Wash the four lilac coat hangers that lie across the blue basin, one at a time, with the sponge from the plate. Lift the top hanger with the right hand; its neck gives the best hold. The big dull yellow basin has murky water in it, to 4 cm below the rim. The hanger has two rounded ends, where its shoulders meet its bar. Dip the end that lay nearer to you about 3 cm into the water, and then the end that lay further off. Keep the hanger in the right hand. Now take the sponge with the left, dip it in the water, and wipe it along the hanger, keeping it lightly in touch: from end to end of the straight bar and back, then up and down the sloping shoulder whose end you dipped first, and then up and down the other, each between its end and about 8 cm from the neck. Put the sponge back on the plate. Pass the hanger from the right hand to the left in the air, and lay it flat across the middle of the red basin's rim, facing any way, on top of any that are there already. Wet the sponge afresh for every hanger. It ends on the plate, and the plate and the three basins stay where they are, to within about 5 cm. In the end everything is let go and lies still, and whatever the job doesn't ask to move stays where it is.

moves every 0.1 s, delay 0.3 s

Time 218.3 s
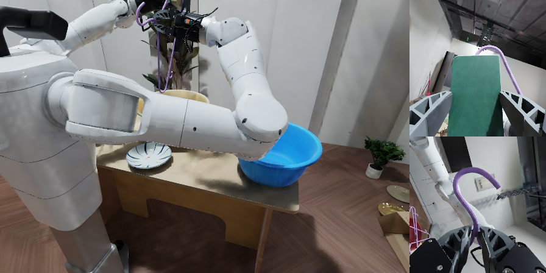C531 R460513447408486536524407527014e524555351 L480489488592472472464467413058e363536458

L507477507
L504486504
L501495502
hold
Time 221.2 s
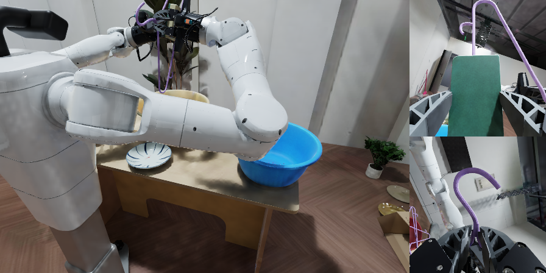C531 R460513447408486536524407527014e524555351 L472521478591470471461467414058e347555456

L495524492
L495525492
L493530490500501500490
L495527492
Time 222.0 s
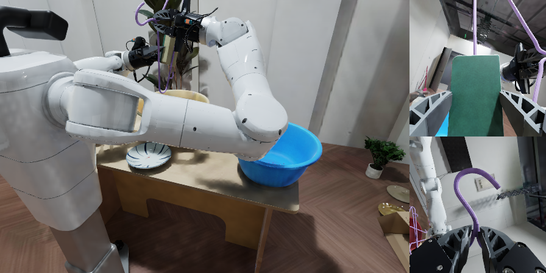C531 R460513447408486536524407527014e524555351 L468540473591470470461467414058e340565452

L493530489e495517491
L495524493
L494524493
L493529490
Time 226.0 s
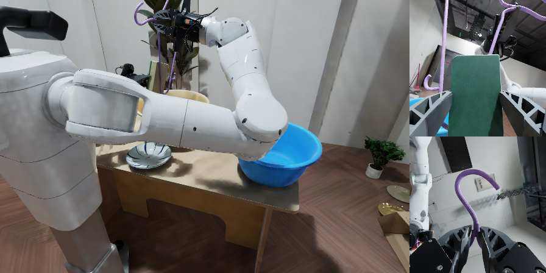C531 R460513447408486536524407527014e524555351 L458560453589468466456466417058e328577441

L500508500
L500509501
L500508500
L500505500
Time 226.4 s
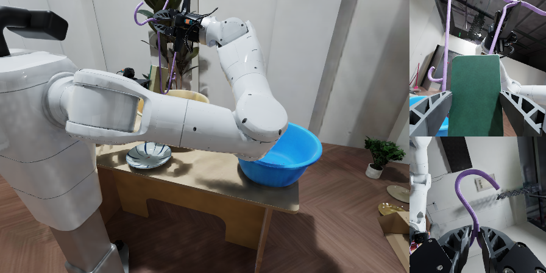C531 R460513447408486536524407527014e524555351 L457563453588468465455466417058e329578440

hold
hold
hold
L498488506
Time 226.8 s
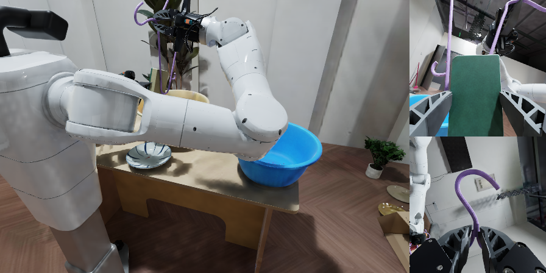C531 R460513447408486536524407527014e524555351 L457565454588468465455466417058e329579440

L497474512
L498458519501501499490
L501451520
L506446519
L510445517
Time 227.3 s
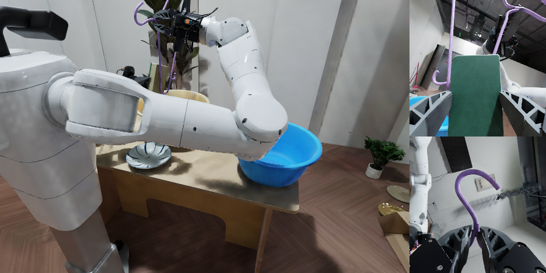C531 R460513447408486536524407527014e524555351 L457560456588468465454465418058e330577442

L512444516e521491514
L512444516e524490514
L511444517
L511444516
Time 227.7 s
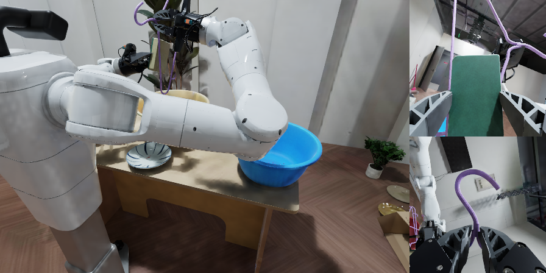C531 R460513447408486536524407527014e524555351 L461537464588468464454465419058e336571448

L511444516
L511444516500500499490
L511445516
L512445516
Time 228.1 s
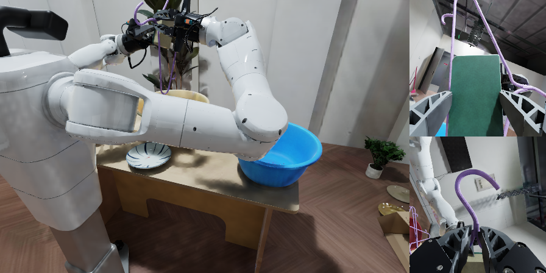C531 R460513447408486536524407527014e524555351 L466516470588468464454465419058e346564453

L513444515501500499490e536470508
L513444514e538467505
L515447511
L517452509
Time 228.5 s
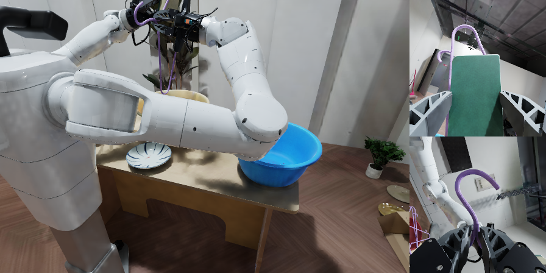C531 R460513447408486536524407527014e524555351 L471496476588468464453465419058e358553457

L517464505
L514473503500500499490
L502498493
L492517483
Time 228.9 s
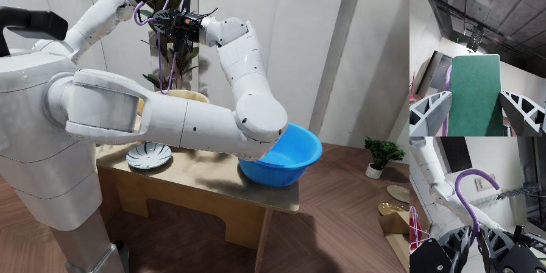C531 R460513447408486536524407527014e524555351 L478478480587467463453466419058e369543458

L490520484
L490520483
L487523480
L490521484
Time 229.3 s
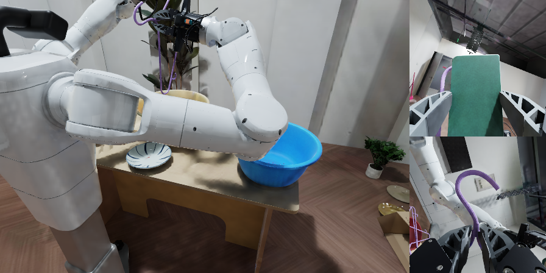C531 R460513447408486536525407527014e524555351 L478480477587467464453466419058e369544458

L490521483
L487523480
L490520483
L490520483
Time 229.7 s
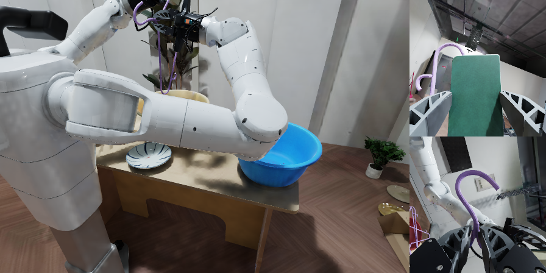C531 R460513447408486536525407527014e524555351 L474488470587466464453466419058e361553458

L488523480
L490521484e487520493
L500501497500502500490e506505499
L507484510
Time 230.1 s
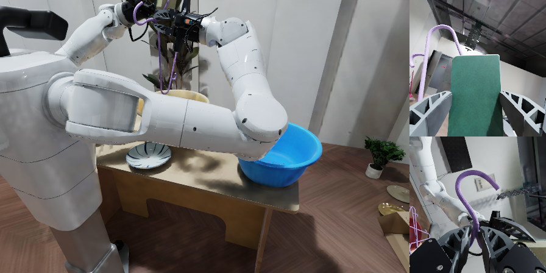C531 R460513447408486536524407527014e524555351 L469497464587466464453466419058e354560456

L510476516
L511476515500501500490
L511477515
L511477516
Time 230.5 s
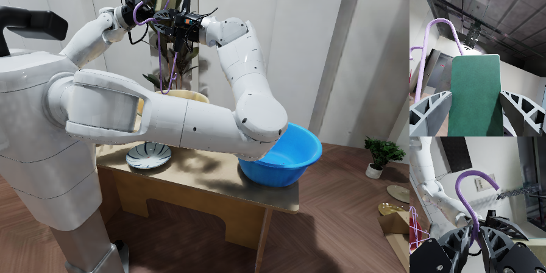C531 R460513447408486536524407527014e524555351 L470495465586466462451466420058e356560456

L511477516
L511477516500501499490
L511477516
L512478517
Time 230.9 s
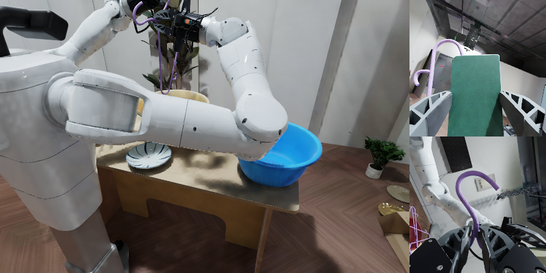C531 R460513447408486536524407527014e524555351 L475487471586466461451466420058e365551458

L511477516
L511477516
L507485510
L502494504
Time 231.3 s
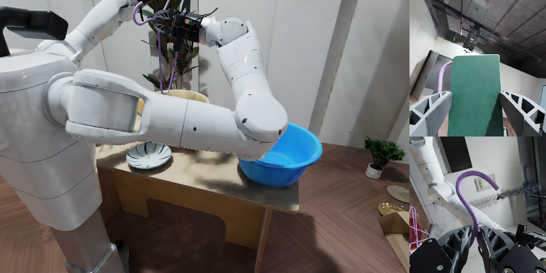C531 R460513447408486536524407527014e524555351 L479479476585466460449466421058e372543458

hold
hold
hold
L489508506
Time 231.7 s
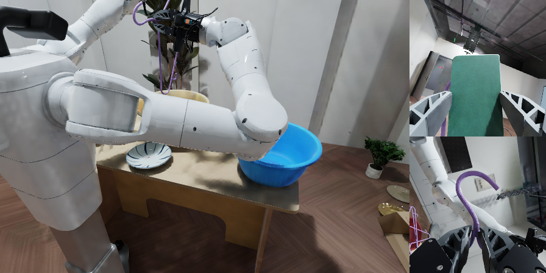C531 R460513447408486536524407527014e524555351 L481475480585465461450466421058e377536456

L479516513
L477520517
L480524511500500503490
L480528507501499505490
L480528507501498505490
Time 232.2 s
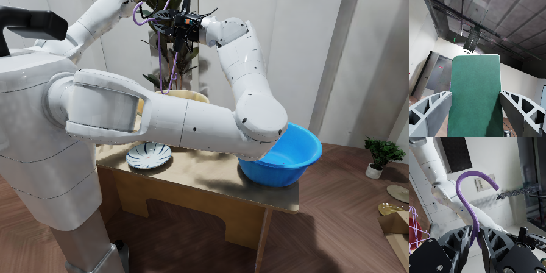C531 R460513447408486536524407527014e524555351 L476478483585465460449466421058e373538457

L485531500501498507490
L489535494502497509490
L490534491503497509490
L490534490503498510490
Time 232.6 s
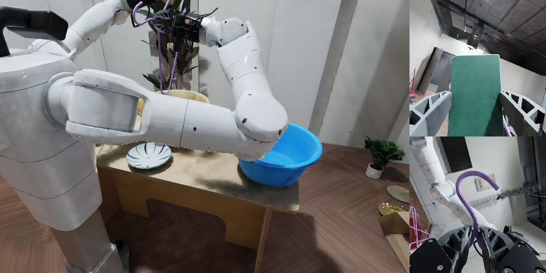C531 R460513447408486536524407527014e524555351 L467491486589473462454463419058e362544458

L491535490503497511490
L492535490503497510490
L491534489502497510490
L491536490502497511490e472501494
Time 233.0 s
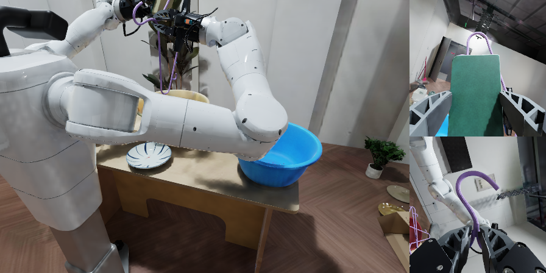C531 R460513447408486536524407527014e524555351 L464503484593486465463461416058e353549458

L491534489503497510490e473498493
L492535490504497510490
L491534489503498510490
L491535490502497511490
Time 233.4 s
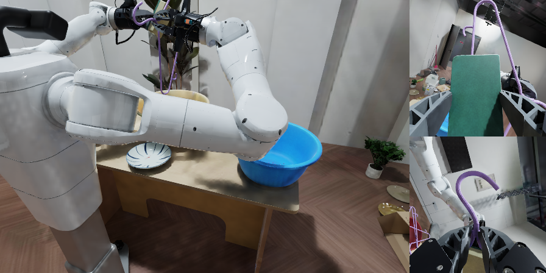C531 R460513447408486536524407527014e524555351 L460517480595501470473460413058e343552455

L491535490503497510490
L491535489503497510490e479495491
L491535490502497510490e480493491
L491534490503497511490
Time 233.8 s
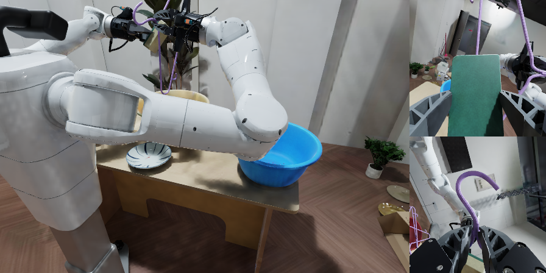C531 R460513447408486536524407527014e524555351 L456530477595516475483460410058e334552453

L491534490503497511490
L491533489503497510490
L491534489503497510490
L491534489503497510490
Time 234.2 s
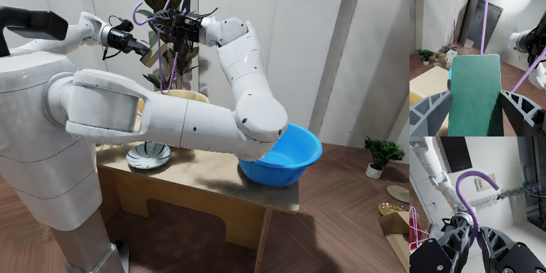C531 R460513447408486536524407527014e524555351 L452546473593533481495463407058e326551449

L491534489502497510490e488493493
L490534489502498510490e489491493
L490534490503497510490
L491534490503497510490
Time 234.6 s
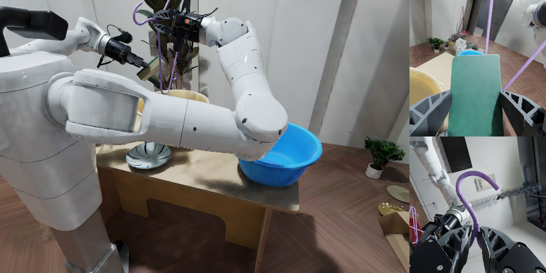C531 R460513447408486536524407527014e524555351 L449558470588545487503466406058e322551446

L491534488502498510490
L491534489502497510490
L490534489503497510490
L490534488502497511490e497494499
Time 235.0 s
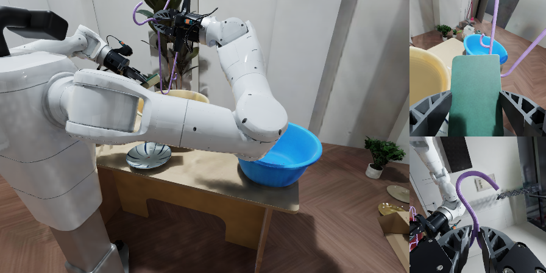C531 R460513447408486536524407527014e524555351 L444574466580559494513472405058e318549444

L491535489502497510490e499493500
L492534492503498510490
L492535492502498510490
L494534492502498509490
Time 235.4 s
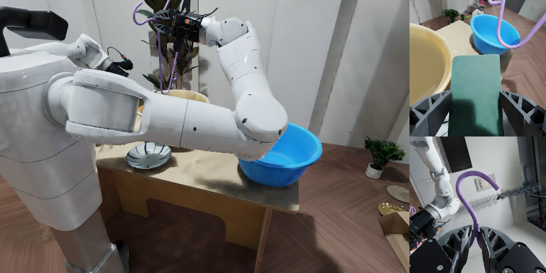C531 R460513447408486536524407527014e524555351 L440588463571570501522478405058e318549444

L495536493502498508490
L496536494501498508490
L496537496501497508490e510500507
L498536497501498507490e512500508
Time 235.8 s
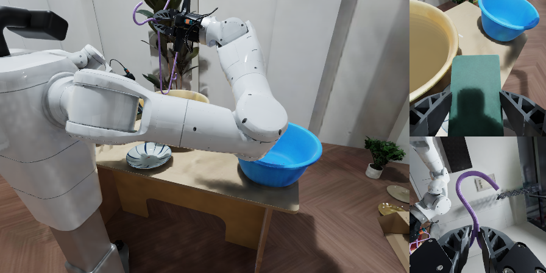C531 R460513447408486536524407527014e524555351 L438600461562578506528485405058e319549445

L498536500502498507490
L499536502502498507490
L500538501501498506490
L500537503501498506490
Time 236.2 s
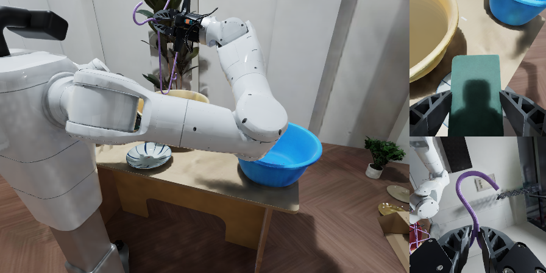C531 R460513447408486536524407527014e524555351 L436614460553584510533490406058e323551447

L500537503501498506490
L501537503501498506490e518506508
L500537502500498505490e518506507
L499533503501499504490
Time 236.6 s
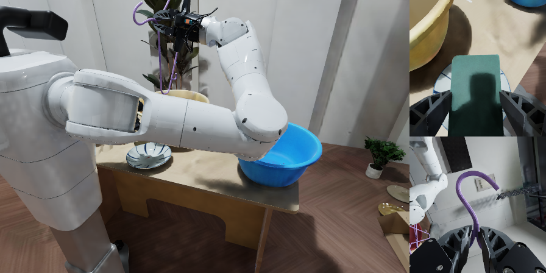C531 R460513447408486536524407527014e524555351 L436630462545588514536497407058e330555450

L499522502501499503490
L500519500
L501517501
L499517500
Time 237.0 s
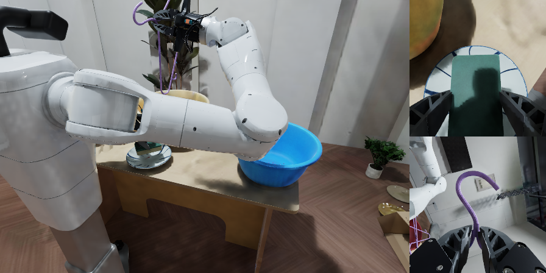C531 R460513447408486536524407527014e524555351 L436643463539591516538500407058e335558452

L500514499500499501490
L500511499
L500506499
L500506500
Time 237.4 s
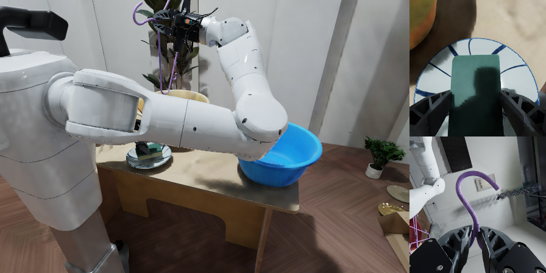C531 R460513447408486536524407527014e524555351 L437648463539591517538501408058e337561452

L501507500e504498502
L500508499e504499502
L499507501
L500505501
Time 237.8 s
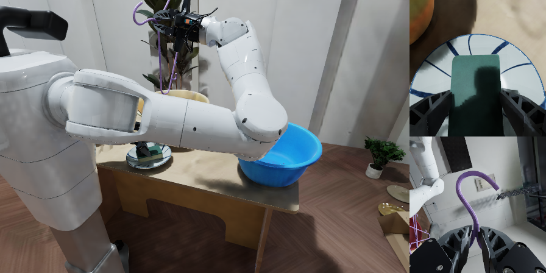C531 R460513447408486536524407527014e524555351 L437651463538591517539501408058e338562452

L500504499499500500522
L501502499499500500522
L500501500500500500518
hold
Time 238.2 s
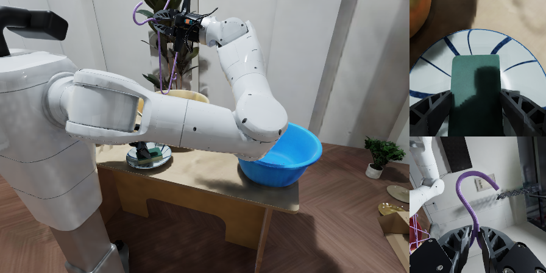C531 R460513447408486536524407527014e524555351 L436653463538591517539501408059e339562452

hold
hold
hold
hold
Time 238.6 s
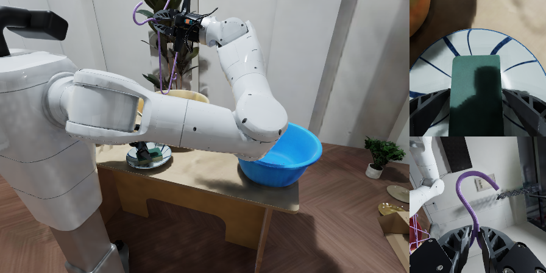C531 R460513447408486536524407527014e524555351 L437653463538591516539500408078e338561452

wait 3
L495488498
L491475495
L494457496499502495500
L498447496498504491500
L501441499498504487500
L505438498497505484500
L505438500497505483500
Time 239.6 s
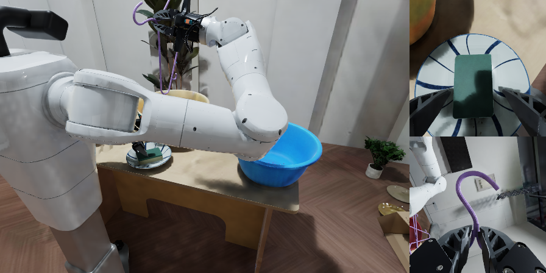C531 R460513447408486536524407527014e524555351 L433640461543589513536496407078e330556450

L505438501497504483500
L506438502497505483490
L508438503497505483490
L510441506496505482483
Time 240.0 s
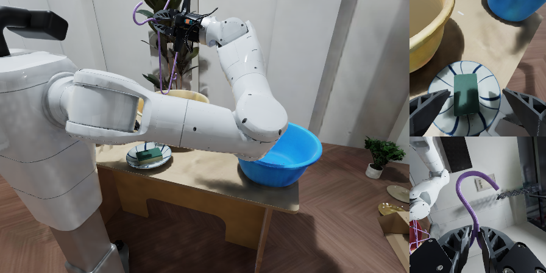C531 R460513447408486536524407527014e524555351 L434619459561579505528484405078e319550444

L512443508496505482488e492501493
L513447512496505482483e498504498
L515450512496505481488
L516455515496505482483
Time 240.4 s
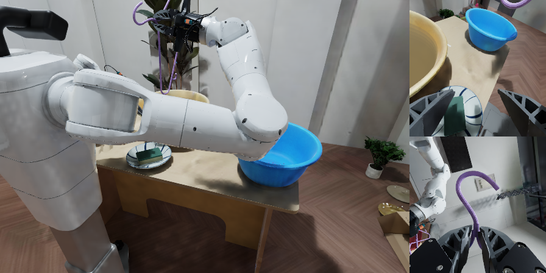C531 R460513447408486536524407527014e524555351 L438595459578562494515472405061e312546439

L518457515495505483488
L520458517495505483493
L520459518495505482500
L520460518495505482500
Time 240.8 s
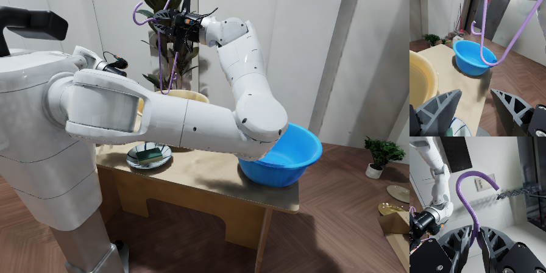C531 R460513447408486536524407527014e524555351 L445573463592535482496463407037e314548441

L520460518495505482500
L521459518495505482500e529515516
L520460518495505483500e532516515
L520459518495505482500
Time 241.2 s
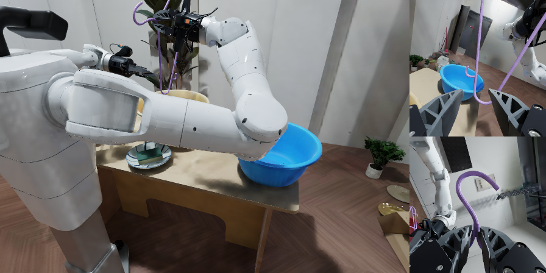C531 R460513447408486536524407527014e524555351 L453559468596512473480459411036e322550446

L520458518495505482500
L520459517495505482500
L519459518495505482500
L512476512497502489500
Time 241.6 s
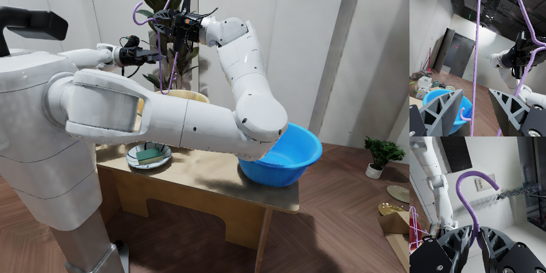C531 R460513447408486536524407527014e524555351 L461542474593486465462460416036e335554452

L504492506499500497500
L499498502
L499498501
L500497500
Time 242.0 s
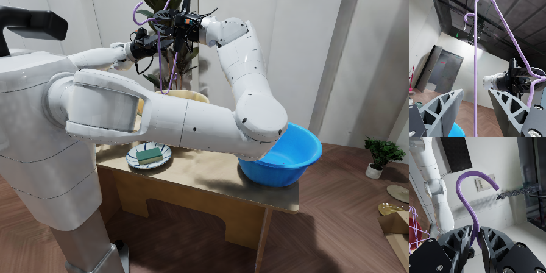C531 R460513447408486536524407527014e524555351 L467530479586467461451464421036e348556456

L500497500
L500498500
hold
hold
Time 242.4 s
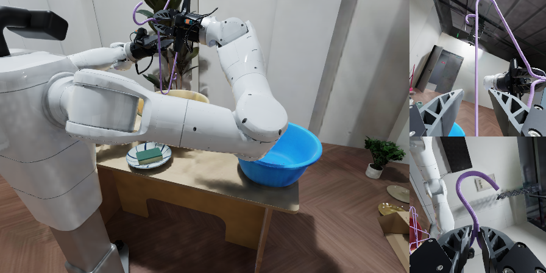C531 R460513447408486536524407527014e524555351 L467530479586467461451464421036e348556456

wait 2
L510496496
L518492493499499499500
L517492492
L513495493
L512495495
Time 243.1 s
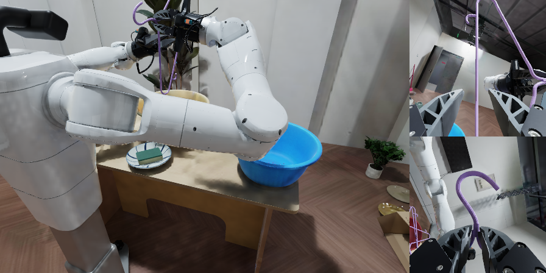C531 R460513447408486536524407527014e524555351 L471528478586467462451463421036e350556456

L511495495
L509496497
L507497498
L504498499
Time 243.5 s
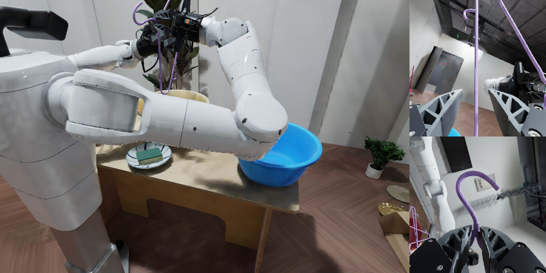C531 R460513447408486536524407527014e524555351 L475527476586466462451463421036e353556457

L504498499
L506498498
L507497497
L505498499
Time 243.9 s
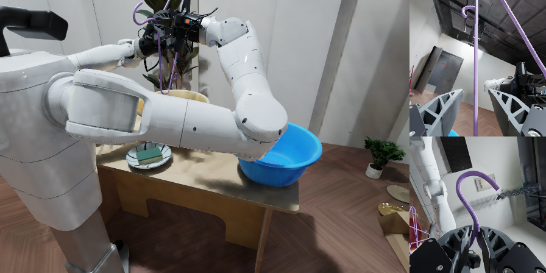C531 R460513447408486536524407527014e524555351 L478526475586466462451463421036e355556457

L502499500500499500464
L500500501500499500464
L499500500500500500478
L500500500500500500495
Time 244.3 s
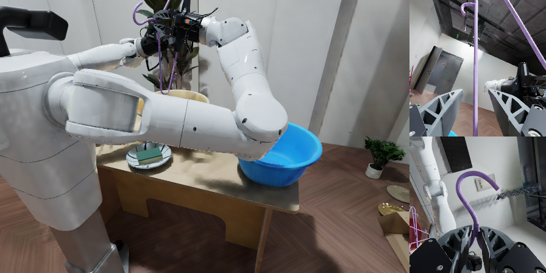C531 R460513447408486536524407527014e524555351 L480525474586466462451463421029e356555457

L500500500500500500495
L500500500500500500495
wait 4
R500500500500500500531
R500500500500500500531
R500500500500500500524
R500500500500500500506
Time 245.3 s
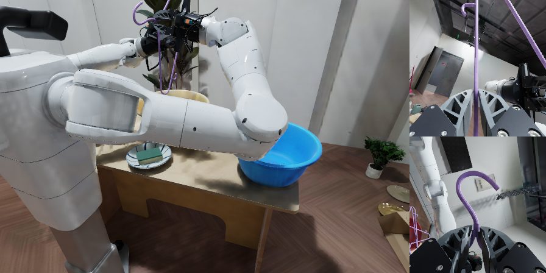C531 R460513447408486536524407527017e524555351 L480525474586466463451463421006e356555457

hold
hold
hold
hold
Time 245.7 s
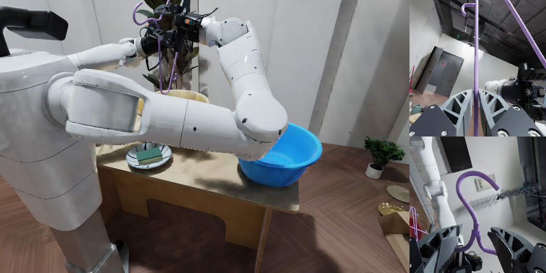C531 R460513447408486536524407527044e524555351 L480525474586466463451463421006e355555457

hold
R510502496500500500535 L487501508
R519503493500500500535 L474501516500499501495
R520503495499501500522 L476501518
R517502495 L478505515499497503495
R518503494 L475512516498495505495
R518503494 L473514517497494505495
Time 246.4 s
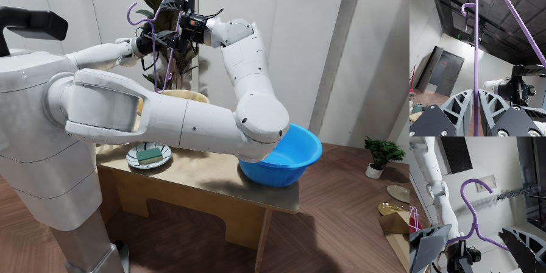C531 R464514445408486535524407527077e524555349 L474525478587467463452463420006e351555457

R517502495e499505494 L475519513497494506495
R517502494e499506496 L476523512496493508495e470508489
R516501495 L476524511496493509495e471508488
R515502496 L475522509496492508495
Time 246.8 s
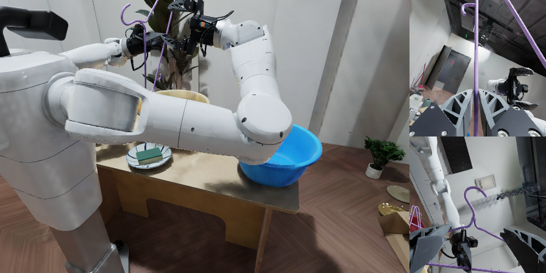C531 R470515442408486536524407527079e524554346 L464529484591471470460458418006e342555455

R515502495 L474523510496492508495
R514502495 L475523509496493508495
R513502496e499506498 L474522509496492508495
R512501496e498508500 L473524508496492509495
